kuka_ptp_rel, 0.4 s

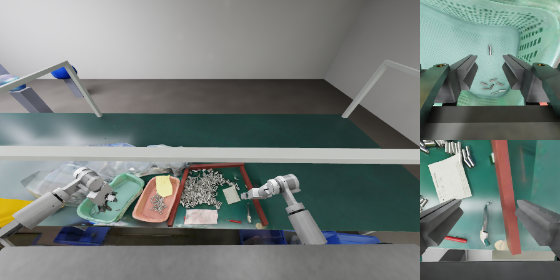R joints 102 -103 -84 -88 -9 80 13, 482 -251 103, 29 0 -96, 1 -100 0, 74. L joints 84 69 -77 -85 -23 85 72, 450 593 90, 1 11 -99, -98 18 1, 39. Torso joints 117. Base. Camera 103 -1 966, 72 0 -70, 0 -100 -1

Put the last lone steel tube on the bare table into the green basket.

L: PTP_REL {A1 -0.25, A2 0.45, A3 5.27, A4 -5.36, A5 6.45, A6 5.67, A7 -3.22}
L: GRIP(40.5)
